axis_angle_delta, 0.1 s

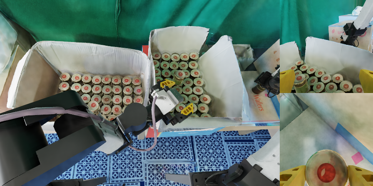R 423 -679 237, 44 -45 -78, -71 -71 0, 48. L 260 -146 461, 52 -85 4, -85 -52 -6, 80. Camera 53 5 888, 46 -5 -89, -5 -100 3

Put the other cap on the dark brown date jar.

right position: -0.3 -0.2 -0.2; rotation: 0.47 0.24 0.85 0.8; gripper: 4.2
left position: 0.0 0.0 0.0; rotation: -0.85 -0.53 0.00 0.1; gripper: 8.0
